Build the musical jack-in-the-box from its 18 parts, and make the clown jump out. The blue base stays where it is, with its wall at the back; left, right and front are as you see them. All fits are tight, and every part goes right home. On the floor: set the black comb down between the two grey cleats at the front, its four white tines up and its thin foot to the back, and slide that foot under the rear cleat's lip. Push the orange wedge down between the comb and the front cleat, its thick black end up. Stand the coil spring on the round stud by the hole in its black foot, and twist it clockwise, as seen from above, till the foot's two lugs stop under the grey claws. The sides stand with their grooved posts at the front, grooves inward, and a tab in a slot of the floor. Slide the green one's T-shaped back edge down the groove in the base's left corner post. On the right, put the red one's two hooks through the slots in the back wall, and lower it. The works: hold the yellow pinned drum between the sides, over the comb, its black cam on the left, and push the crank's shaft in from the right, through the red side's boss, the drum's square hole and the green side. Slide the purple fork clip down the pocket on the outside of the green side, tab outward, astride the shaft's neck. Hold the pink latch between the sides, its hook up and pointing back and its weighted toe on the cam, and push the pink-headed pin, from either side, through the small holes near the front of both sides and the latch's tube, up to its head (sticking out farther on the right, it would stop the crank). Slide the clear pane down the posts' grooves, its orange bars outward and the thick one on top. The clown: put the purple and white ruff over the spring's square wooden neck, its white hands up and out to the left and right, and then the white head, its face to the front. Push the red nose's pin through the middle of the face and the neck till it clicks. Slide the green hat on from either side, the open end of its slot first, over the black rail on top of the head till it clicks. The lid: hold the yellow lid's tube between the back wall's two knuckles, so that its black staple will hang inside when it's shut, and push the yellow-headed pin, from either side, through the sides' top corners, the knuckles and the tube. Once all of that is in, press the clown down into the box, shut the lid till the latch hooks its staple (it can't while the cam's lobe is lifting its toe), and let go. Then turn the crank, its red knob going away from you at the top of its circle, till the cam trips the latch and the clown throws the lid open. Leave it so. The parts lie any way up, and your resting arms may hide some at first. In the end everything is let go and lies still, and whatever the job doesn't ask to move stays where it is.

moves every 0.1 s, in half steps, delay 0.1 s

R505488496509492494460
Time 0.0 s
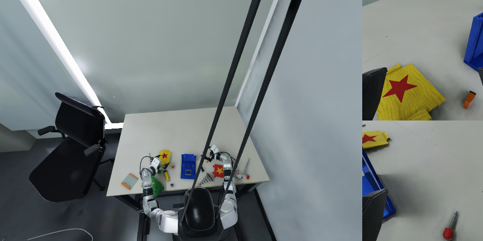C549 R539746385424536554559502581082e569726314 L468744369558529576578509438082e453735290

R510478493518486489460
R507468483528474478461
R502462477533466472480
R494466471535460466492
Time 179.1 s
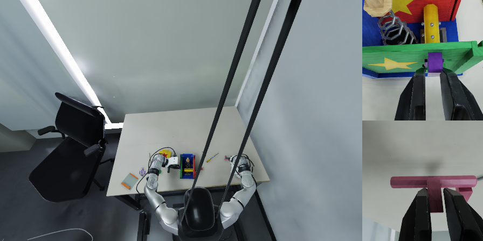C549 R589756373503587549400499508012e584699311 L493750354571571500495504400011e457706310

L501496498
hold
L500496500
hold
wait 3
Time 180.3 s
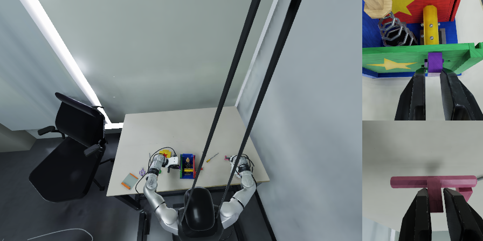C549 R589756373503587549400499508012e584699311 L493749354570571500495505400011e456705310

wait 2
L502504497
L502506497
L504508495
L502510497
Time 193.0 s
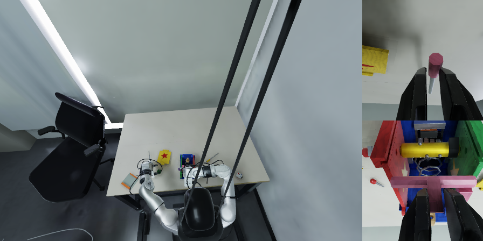C549 R507740347500589546400500500012e551684322 L437760368489584553403502476010e453700307

R502510501 L573434573534490467491
R503510500 L581426576537488460491
R502510501 L587418578540488455491
R502510501498498499490 L583412570539486449491
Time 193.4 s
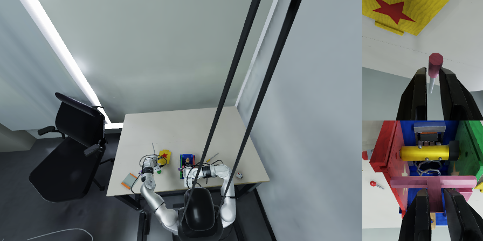C549 R507741347501589546400500501012e551685322 L448749380498573568407524472010e454698308

R500510503 L584404568540486445491
R502512504 L580396560539484437491
R502514504 L574390558539480432491
R502516504 L561390549537478425491
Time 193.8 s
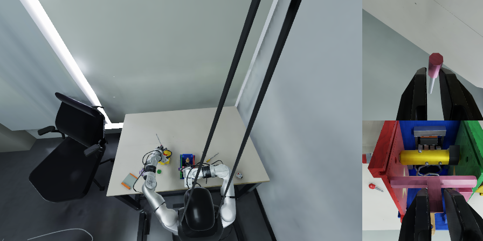C549 R507743347500589545400501500012e551686322 L461734392511554584423558473010e456698309

R500518503 L555394540532478422491
R500518503 L534408527526476420491
R502518504 L525414523522476419491
R502516504 L508432516517476419491
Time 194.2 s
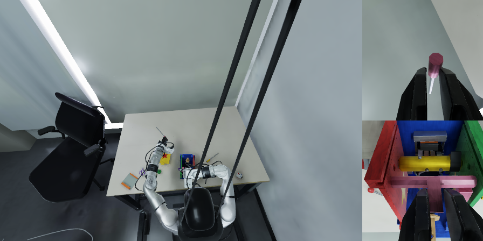C549 R507745347500589545400501500012e550687323 L468717399515530594460589478010e457698310

R500516503 L496438512513474418491
R500516503 L489456505506474418491
R500518503 L482466501503474418491e494522498
R502514504 L478486494498474417491e491526496
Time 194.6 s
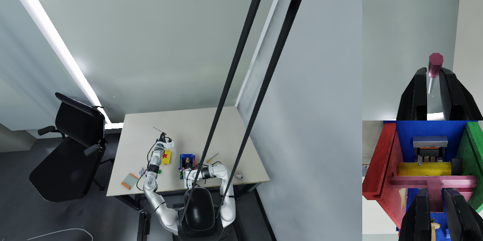C549 R507748346500590545400501499012e550689323 L465708401508519598509598480010e457700310

R502512504 L474494491496474418491
R501510506 L481500486492478420491
R502510504 L477514484487478419491
R500508503 L482530477482482420491
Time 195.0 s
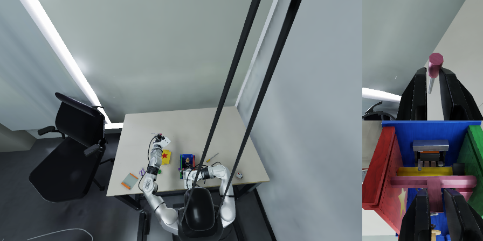C549 R507750347500589545400501500012e549690323 L458710399498523597556581482010e455704309

R500504503 L486536472482484420491
L491542464479486420491
L501546461476488421491
L510546453476492421491
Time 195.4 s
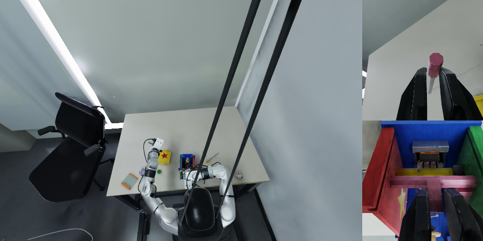C549 R507751347500589545400501500012e549690324 L454721393499538593588544483010e452707306

L515544449476494421491
L522540442476500421491
L527532438477502419491
L530522428480504419491
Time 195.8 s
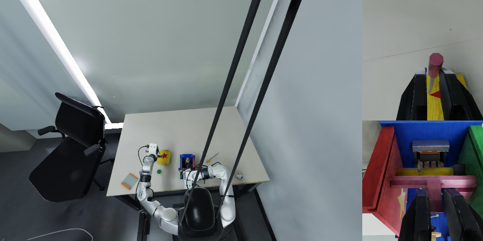C549 R507751347500589545400501500012e549691324 L454732383513552585599496487010e447712300

L534514423483506418491
L529500420488508417491
L527488418495508415491
L518484417501504414491e488546432
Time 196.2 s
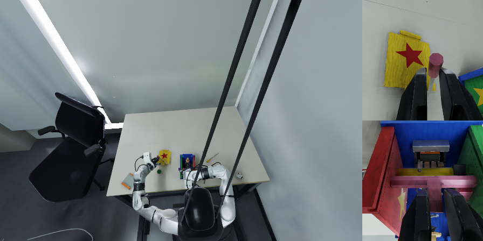C549 R507751347501589545400501500012e549691324 L456740368537552577586449493010e443717290

L512474422506500413491e497552433
L507482433510496415491
L494488444512488419491
L511526461503486421491
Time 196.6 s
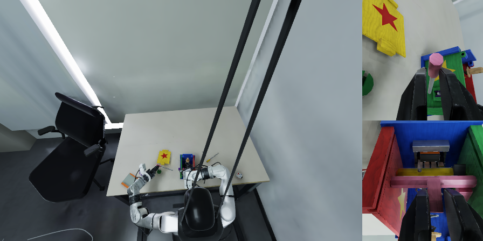C549 R507751347501589545400501500012e549691324 L457743354555530578549413498010e442726279

L526552472498484422491e549578476
L532548486497490443491e549568494
L527536490497496466491
L516520495498500486491
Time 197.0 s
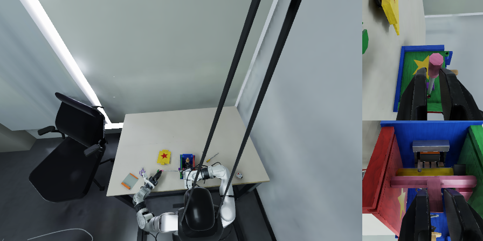C549 R507751347501589545400501500012e549691324 L462752350556507583508400503010e449738274

L518514496498500489491
L512504497
L510500497e512510501
L504496498e509508501
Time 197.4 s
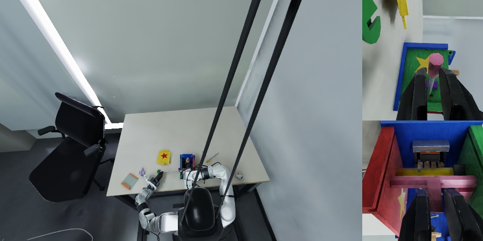C549 R507751347501589545400501500012e549691324 L464755350556506583502400506010e451740275

L502494497
L500494497
L502494497
L502494497
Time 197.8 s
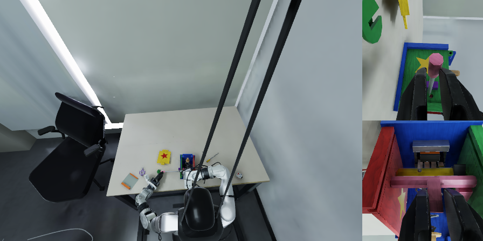C549 R507751347501589545400501500012e549691324 L464755350556506583501400506010e452741275

L502496497
L501496498
hold
hold
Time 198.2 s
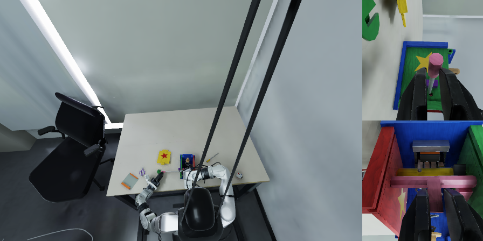C549 R507751347501589545400501500012e549691324 L464754349556505583502400505010e452741275

hold
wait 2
L503500500
R502500501503500500490 L507500500
R502500501 L507500500
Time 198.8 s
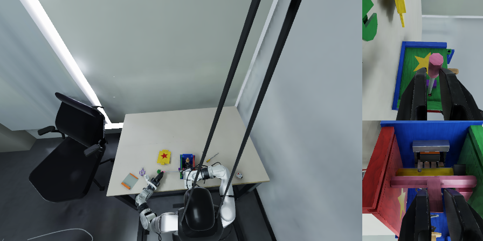C549 R507751347501589545400501500012e549691324 L465754349556505583502400505010e453741275

R500498503 L507500500501502498491
R502500501 L506500502e517512510
R502500501 L509500501e521516512
L506504499
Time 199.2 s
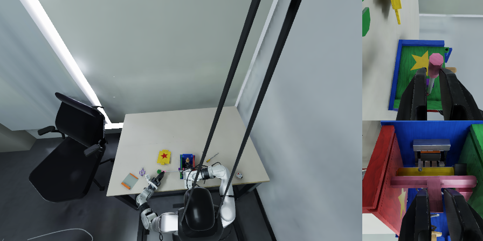C549 R508751347501589546400501500012e549691324 L466753350557502582500400503010e454742275

L504504498
L510504500
L510504500
L510504500
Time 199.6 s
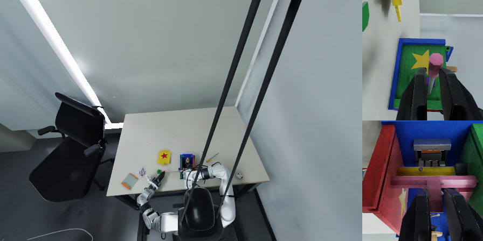C549 R508751347501589546400501500012e549691324 L467754349557503582501400504010e456744275

L510502500e516510505
L509500501e515510506
L504502501
hold
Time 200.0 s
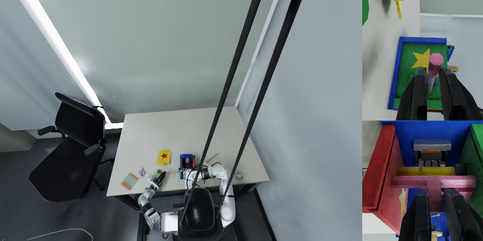C549 R508751347501589546400501500012e549691324 L468754349556503583500400504010e458745276

L504502501
L504502501
L504502501
L504502501
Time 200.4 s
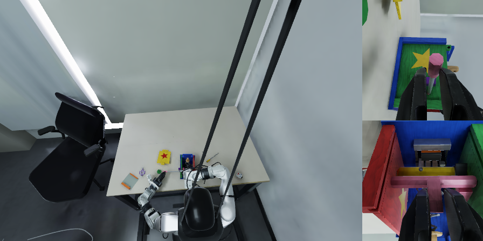C549 R508751347501589546400501500012e549691324 L468754350556504582501400504010e458745276

hold
hold
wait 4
R499498502502500501508 L503500500500500500508
L506500499
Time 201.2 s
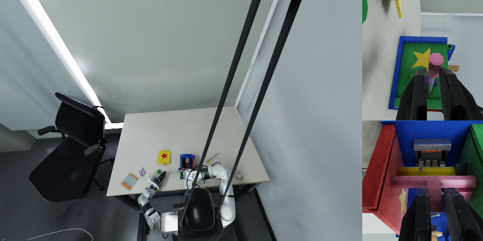C549 R508751347501589546400501500012e549691324 L469754350557504582501400504010e459745276

L507500500
L506500499
L506500499
L507500497501498498500
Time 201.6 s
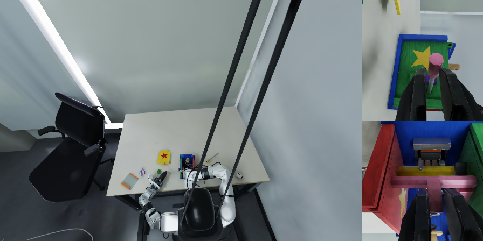C549 R508751348500588547400501500012e550691324 L470754350557504582501400504011e459746276

L507500497
L506500499
hold
Le510504503
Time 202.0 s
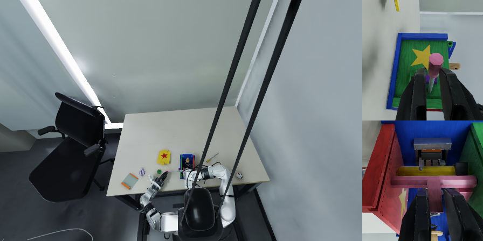C549 R508751348501588547400501500012e550691324 L472754350557503582501400503011e461746275

Le509504501
hold
hold
hold
